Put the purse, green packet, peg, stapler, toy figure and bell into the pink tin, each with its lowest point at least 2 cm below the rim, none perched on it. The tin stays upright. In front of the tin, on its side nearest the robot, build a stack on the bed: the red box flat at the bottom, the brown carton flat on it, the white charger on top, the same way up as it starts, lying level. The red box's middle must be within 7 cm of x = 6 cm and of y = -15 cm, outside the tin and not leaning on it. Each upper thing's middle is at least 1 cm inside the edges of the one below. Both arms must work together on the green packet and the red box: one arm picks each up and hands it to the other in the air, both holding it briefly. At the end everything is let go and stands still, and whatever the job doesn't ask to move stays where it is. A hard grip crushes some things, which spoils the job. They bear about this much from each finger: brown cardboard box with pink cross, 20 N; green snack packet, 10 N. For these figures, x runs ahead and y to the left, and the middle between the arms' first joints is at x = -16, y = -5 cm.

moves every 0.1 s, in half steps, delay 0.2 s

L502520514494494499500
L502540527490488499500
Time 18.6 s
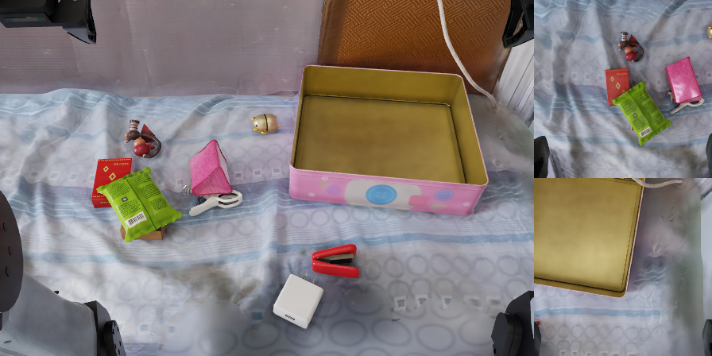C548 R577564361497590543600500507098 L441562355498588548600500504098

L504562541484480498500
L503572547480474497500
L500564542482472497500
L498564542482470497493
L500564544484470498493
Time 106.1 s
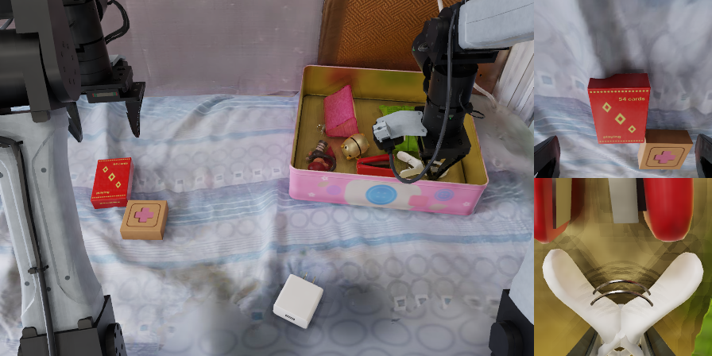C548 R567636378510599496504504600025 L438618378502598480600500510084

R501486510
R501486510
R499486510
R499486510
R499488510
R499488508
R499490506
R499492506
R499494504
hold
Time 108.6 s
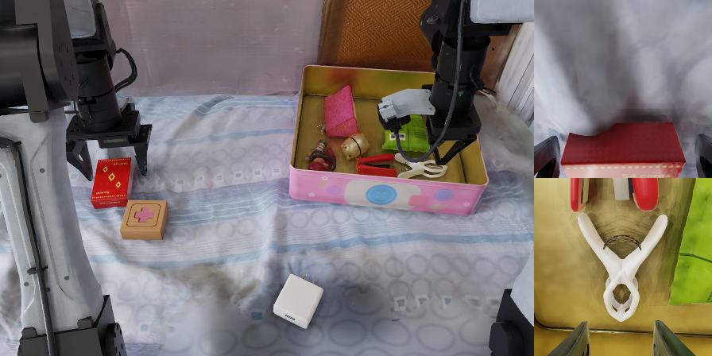C548 R566623377509599496505504600039 L438636374502598480599500510084

R428452481509516536505 L496502499500502500495
R423470473505516537505 L496502499500502500492
R413484457498516538507 L496502499500502500492
R405498448494514540505 L496502499500502500492
R397500443494514542500 L496502499500500500492
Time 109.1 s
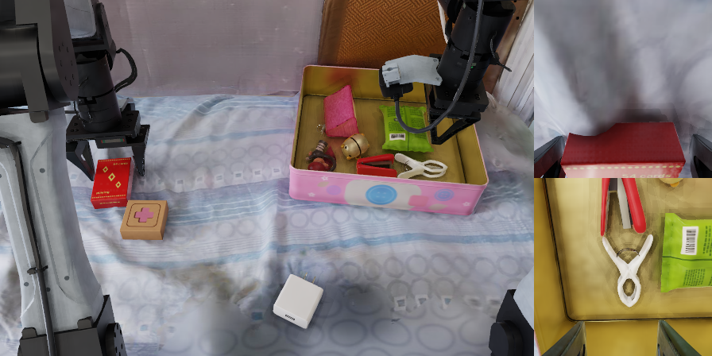C548 R558611374493600503512498599046 L438636374502598480599500510073

R421500460495512534500 L496502499500500502492
R421496458495512532508 L498502498500500502492
R416498455497514534509 L498502498498500500492
R405496444496514538505 L500502498498500500492
R426496455493512531500 L500502498498500500492
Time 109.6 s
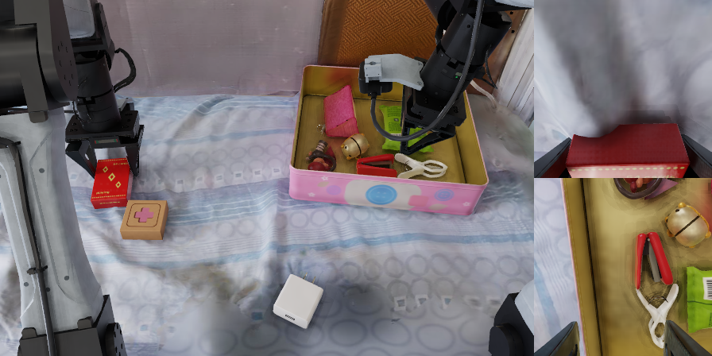C548 R545608367476597507518497598055 L437636374502598481600500510059

R426496455491512531508 L500502498500500500492
R420500454493512531508 L500502498500500500492
R408496440495512536500 L501500496498500500495
R430498451492512529500 L501502496498500500495
R433498450490512529509 L500502498500500500506
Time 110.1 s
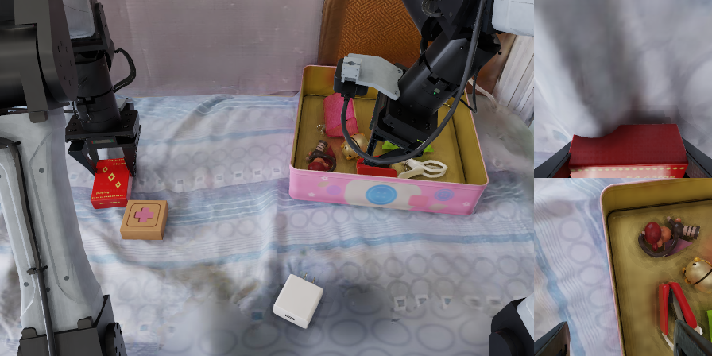C548 R531605360461591515524494597063 L437636374502598481600500510053

R426502451491514531509
R418500441491512531505
R437502448488512527500
R446506456487512522509
R453512461487510518509
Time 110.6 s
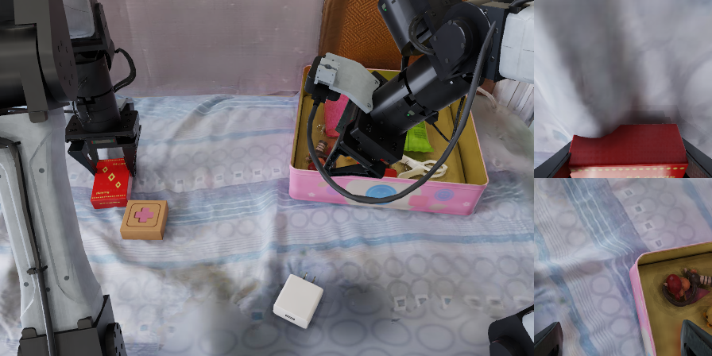C548 R518600353446581524530492595072 L437636374502598481600500510053

R455512461487508516500
R464514467488508512500
R472516472488508510500
R479518477489506506500
R481520479491506505500
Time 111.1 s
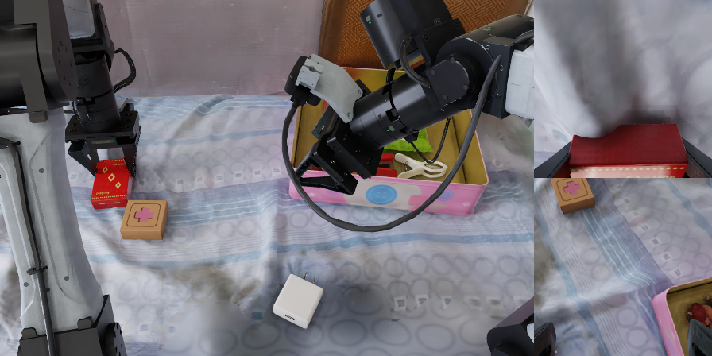C548 R510598349438574526534496594080 L437636374502598481600500510053

R481520481491506505500
R483520481492504503500
R483520481493504503500
R488520486494504501500
R494522487492504501500
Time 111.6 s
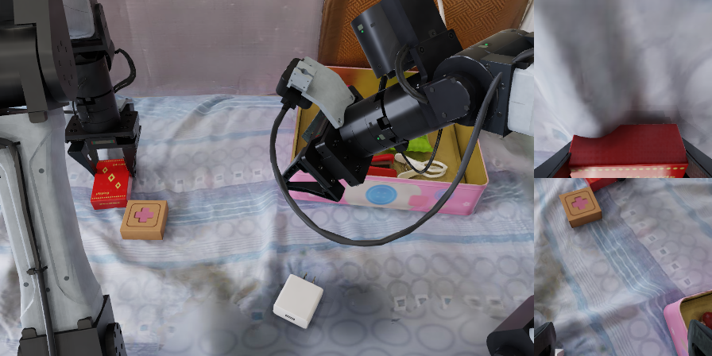C548 R507597347436571528536497593080 L437636374502598481600500510053

R497522492492502499500
R496524489492500499500
R496522489492500499500
R496522489492500499500
R497518492494500499500
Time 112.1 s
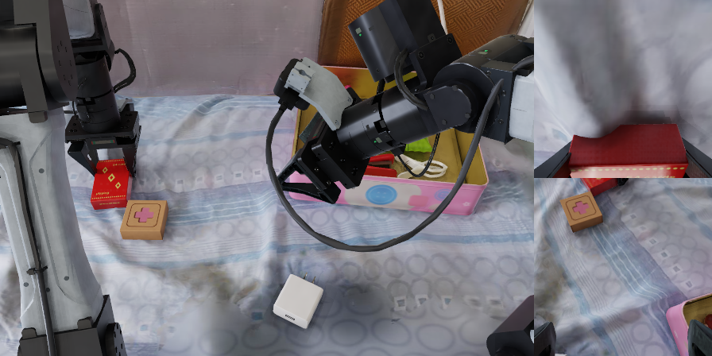C548 R506598346436571528538498593080 L437636374502598481600500510053

R497514495
R498510498
R498506500
R498506500
hold
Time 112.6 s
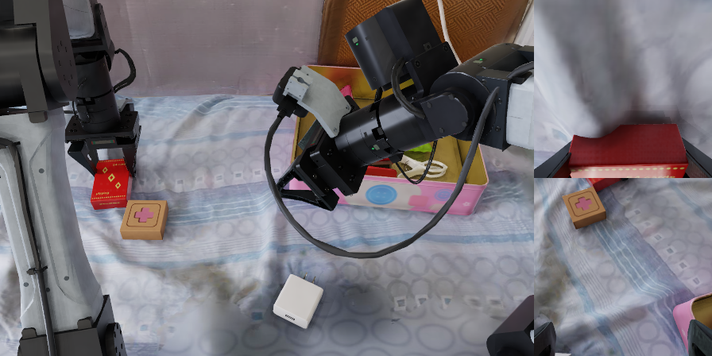C548 R506599345436572527538499592080 L437636374502598481600500510053

hold
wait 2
L500470500
L500440500
L512414502502492500500
L519394521514484504500
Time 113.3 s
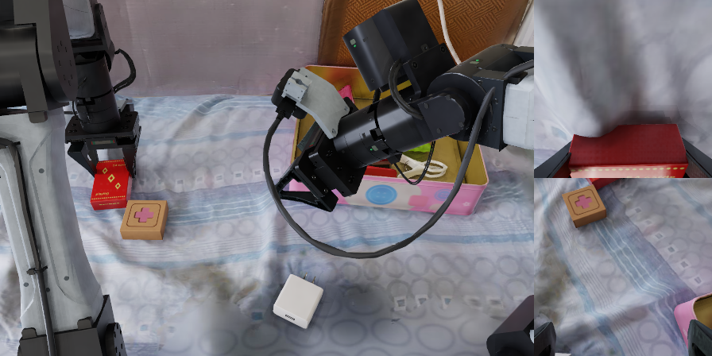C548 R506600345436572527538500593080 L438635370503597475600500510053

L539404522519468505500
L558420515521456507500
L580438504518448505500
L591452487512444502500
L563464495510456499500
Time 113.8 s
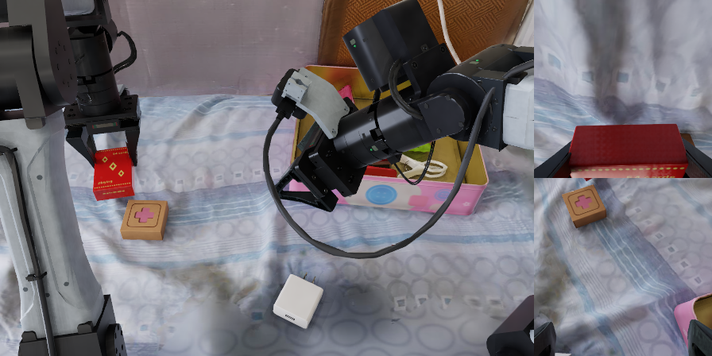C548 R506600345436572527538500593080 L444624368504597476597502525053

L564464493510452499500
L570462490512450502500
L587458482512444502500
L593454483512442500500
L568462494510452497500
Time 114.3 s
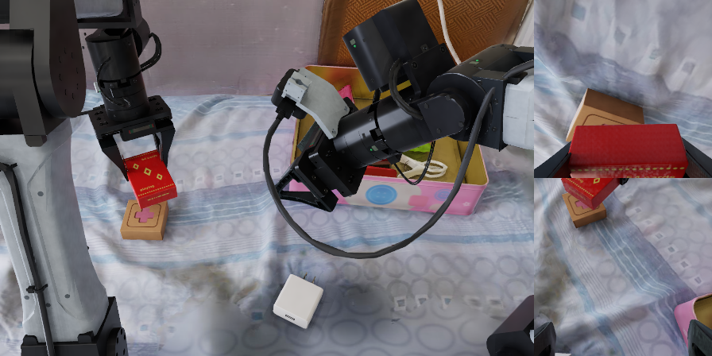C548 R506600345436572527538500593080 L458621362507597477586505550053

L566464491508450497500
L572466488508448499500
L582462482508446499500
L577460487510448497500
L564464491510452497500
